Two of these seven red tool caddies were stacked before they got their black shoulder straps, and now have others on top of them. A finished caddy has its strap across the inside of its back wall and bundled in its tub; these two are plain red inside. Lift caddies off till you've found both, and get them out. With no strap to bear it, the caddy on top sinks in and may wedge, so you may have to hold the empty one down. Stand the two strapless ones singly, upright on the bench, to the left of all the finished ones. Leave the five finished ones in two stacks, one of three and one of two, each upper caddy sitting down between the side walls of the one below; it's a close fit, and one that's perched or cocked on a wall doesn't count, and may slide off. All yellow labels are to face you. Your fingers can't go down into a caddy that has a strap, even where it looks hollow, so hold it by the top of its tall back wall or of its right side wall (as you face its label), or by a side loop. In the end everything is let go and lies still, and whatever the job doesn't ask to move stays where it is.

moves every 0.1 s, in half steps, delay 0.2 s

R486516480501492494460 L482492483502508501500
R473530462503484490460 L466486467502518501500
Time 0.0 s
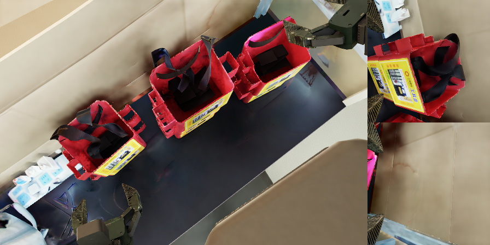C580 R555657339443557559572500570095e604649229 L446697243470560574593502536095e499621124

R461552434502476485460 L441482441500524504500e417448451
R455564422504472481460e560456435 L431476431502526505500e410438451
R452572411505468482471e572442433 L424478423500526504500
R457578406505466482481 L423480422499522502500
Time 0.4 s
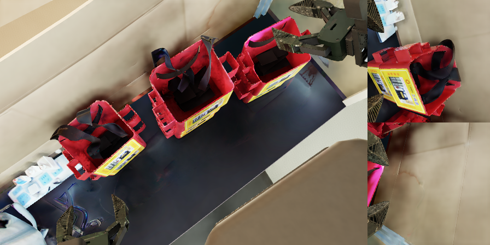C580 R547664330440559554561490579051e609645221 L438692236483557580598502520095e490615119

R469584413504472489490 L424478427497518501500
R476578420506476494500 L428480432498514499500
R499568442503488502500e553440468 L443482447498510499500
R512554459502494508500e552446481 L455488458
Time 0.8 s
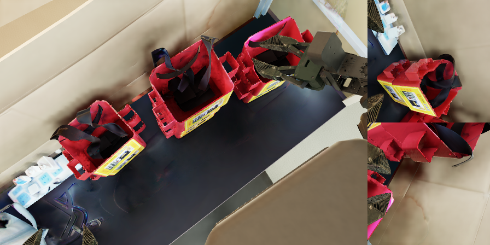C580 R539676315434560545542479588033e619635211 L425687222495556582600500506095e481607114

R536542481502502513500 L477492480
R550530501500510521500 L492500491
R564520520500518525500e514478487
R572514532499524527500e519480499
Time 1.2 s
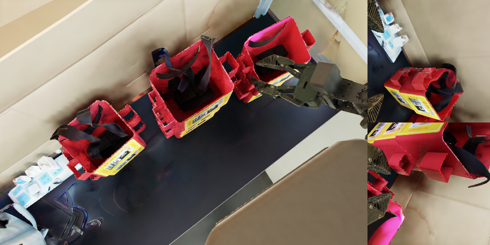C580 R542683311427550547544482588033e625627206 L419685217496557582600501504095e478605114

R579508535499526522500
R578500542498530520500
R574488549496536511500e506488494
R566480554494538506500e518482501
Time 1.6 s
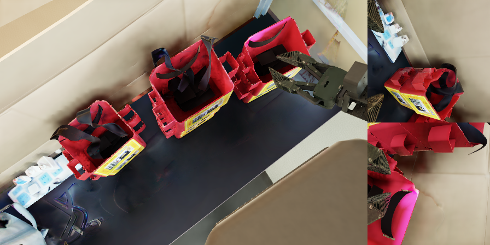C580 R556683318429537560562492578033e626625204 L419685217496557582600501504095e478605114

R554474547493534501500
R549474548491534500500
R538478547493530501500e516494516
R531484547495526502500e524498530
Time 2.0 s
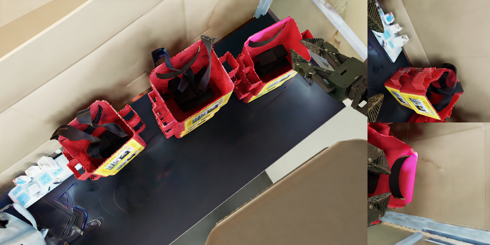C580 R569680329447540574581498559033e627623204 L419685217496557582600501504095e478605114

R514506536496514500500
R505516532498508499500
R500514521e508510523
R496504507e510498515
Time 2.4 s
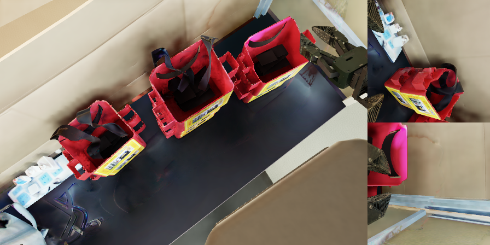C580 R573680337457543580588500547033e629624207 L419685217496557582600500504095e478605114

hold
R499504497
hold
hold
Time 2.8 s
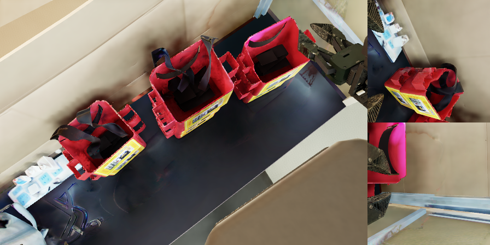C580 R573681338457543580588500547033e629626210 L419685217496557582600500504095e478605114

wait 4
R494520510
R486538520
R483542525
R482536527e499522538
R490520517502500501467e505510528
R493504508500498500467
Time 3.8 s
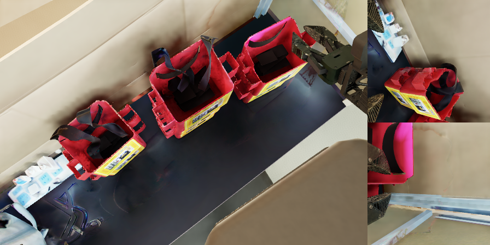C580 R571689341458543580589500546033e628629213 L419685217496557582600500504095e478605114

R498496503500500500476
R498496503500500500494
R500496504
R500496504
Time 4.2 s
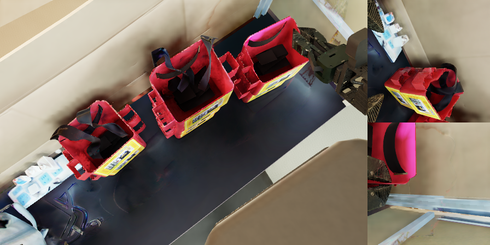C580 R570690342457543579588501547004e629630216 L419685217496557582600500504095e478605114

R498496503
R500490500
R502482497501500503497
R506478494
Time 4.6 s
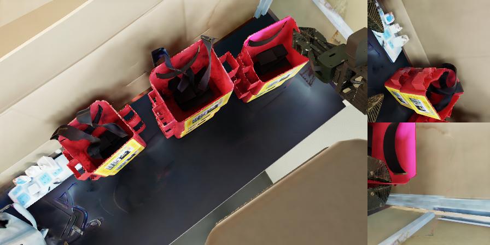C580 R570690342457543579588501547003e629629215 L419685217496557582600500504095e478605114

R504478493500500504497
R502478492
R503478495e517480498
R505474491499500502497e520476497
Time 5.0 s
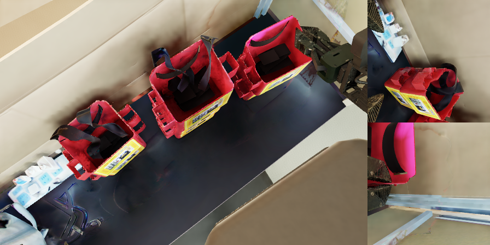C580 R571686341457543579588502547003e630627214 L419685217496557582600500504095e478605114

R503468490
R504456489
R507448488
R505466491
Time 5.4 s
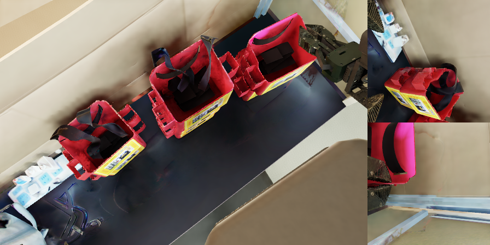C580 R571681339456543579588504547003e633624213 L419685217496557582600500504095e478605114

R504488498
hold
hold
hold
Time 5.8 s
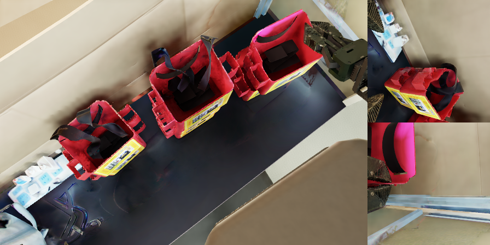C580 R572676338456543579588503547003e634620210 L419685217496557582600500504095e478605114

R501508470
R500518440499498502497
R499538405
R502546391497496501497
R501564385e499450453
R500574390494498499497e504458472
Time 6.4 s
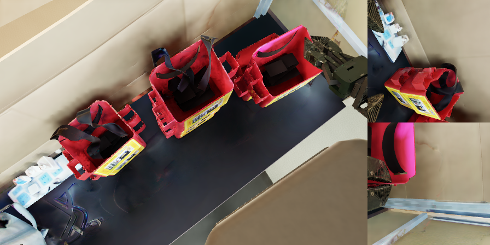C580 R572680324454541579587503549003e632615203 L419685217496557582600500504095e478605114

R491584394494496499497
R488586404497496501497
R486594423e488526505
R484596443499498502497e493542524
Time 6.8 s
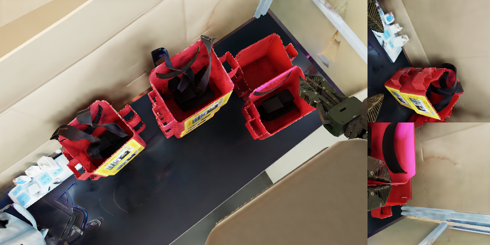C580 R571694304452542577586503551003e631612197 L419685217496557582600500504095e478605114

R483584465
R488574481
R491552495e496538532
R492540498e504530537
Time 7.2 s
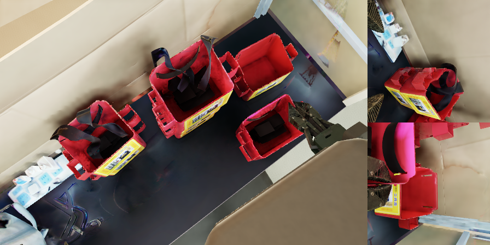C580 R570711296452542577585503552003e628618200 L419685217496557582600500504095e478605114

R491528500
R493524501
R495510502
R494504499e505504512
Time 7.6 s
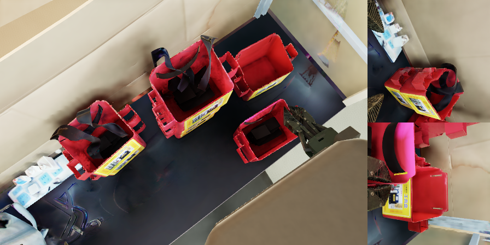C580 R569718296452542577585503552003e627623204 L419685217496557582600500504095e478605114

R494500499e506502510
R494500499
hold
hold
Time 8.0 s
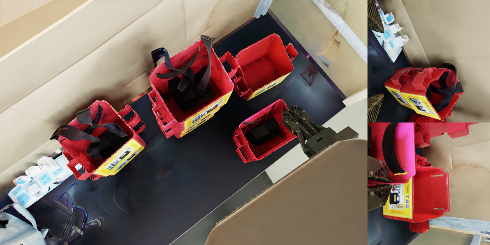C580 R569718296452542577585503552003e628624205 L419685217496557582600500504095e478605114

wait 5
R500500500500500500529
R500500500500500500529
R500500500500500500525
R501502498500500500511
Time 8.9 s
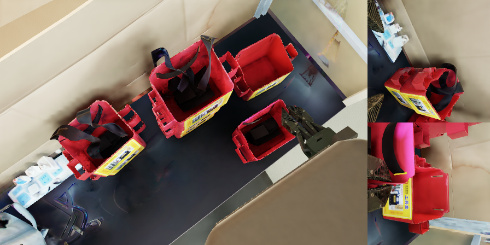C580 R568718296451542577585503552021e628624205 L419685217496557582600500504095e478605114

hold
R503504499
hold
hold
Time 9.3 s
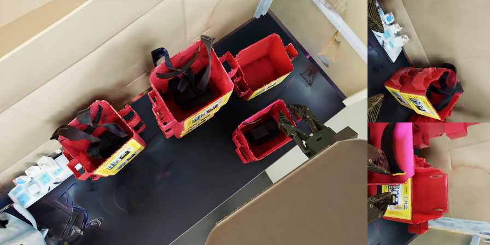C580 R568718296451541577585503552031e628623205 L419685217496557582600500504095e478605114

R508476491
R514450480
R524440477
R528442479
R530452501
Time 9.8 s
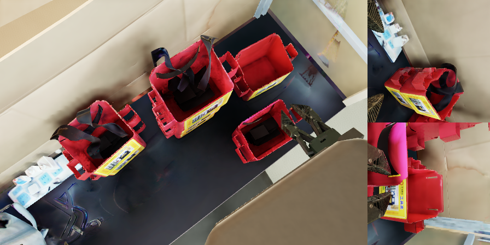C580 R570710293451541577585504552031e631618203 L419685217496557582600500504095e478605114

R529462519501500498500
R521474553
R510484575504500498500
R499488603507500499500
